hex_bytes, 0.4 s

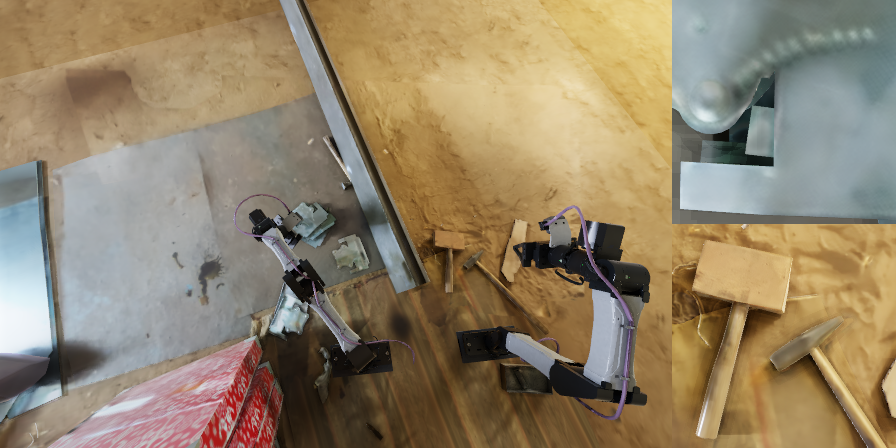R 563 786 179, -4 89 45, 100 0 10, 90. L -183 1157 337, 37 87 34, 72 -3 -69, 88. Camera 1204, 0 95 30, 100 0 0

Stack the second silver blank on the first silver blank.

8008008008008008000007FC8057FE800800800000
